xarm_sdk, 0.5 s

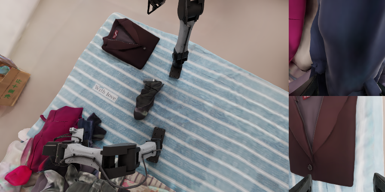R 258 -502 367, 41 31 -86, -22 -88 -42, 69. L 397 400 279, 13 18 -98, -88 -43 -20, 50. Camera 99 181 1073, 6 -20 -98, -96 -29 0
right.set_servo_cartesian([257.8, -501.9, 366.9, -153.6, -17.2, -22.5])
right.set_gripper_position(596)
left.set_servo_cartesian([396.8, 400.4, 279.4, -168.7, 5.7, -62.8])
left.set_gripper_position(432)

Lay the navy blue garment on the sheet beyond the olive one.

right.set_servo_cartesian([257.8, -501.9, 366.9, -153.5, -17.1, -22.5])
right.set_gripper_position(603)
left.set_servo_cartesian([397.2, 365.0, 361.2, -166.4, 5.1, -62.4])
left.set_gripper_position(82)
